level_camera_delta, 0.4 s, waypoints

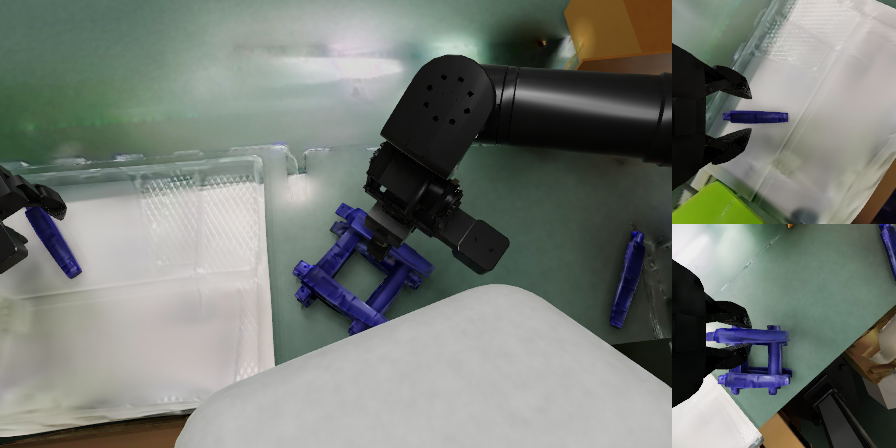R 80 768 216, -1 100 0, -60 0 -80, 29. L -472 803 246, 0 100 0, -80 0 -60, 57. Camera 869, 0 95 30, 100 0 0

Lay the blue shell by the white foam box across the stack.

R492502499500500500471 L491504501500501500501
